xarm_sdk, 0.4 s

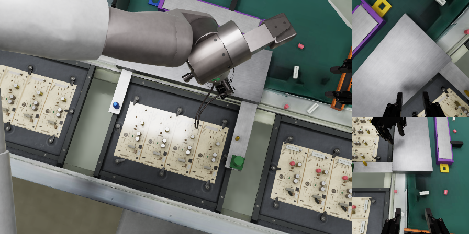R 445 -172 101, 0 65 -76, 100 0 1, 43. L 400 45 58, 14 -8 -99, -71 -70 -4, 36. Camera 141 45 854, 20 8 -98, 27 -96 -2
right.set_servo_cartesian([445.1, -172.4, 101.2, 179.6, -40.8, 90.3])
right.set_gripper_position(523)
left.set_servo_cartesian([399.7, 45.4, 58.1, -177.6, -9.1, -45.7])
left.set_gripper_position(434)

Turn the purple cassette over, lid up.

right.set_servo_cartesian([445.2, -172.4, 101.3, 179.6, -40.9, 90.3])
right.set_gripper_position(529)
left.set_servo_cartesian([455.4, 55.9, 60.0, -177.2, -12.2, -34.6])
left.set_gripper_position(428)
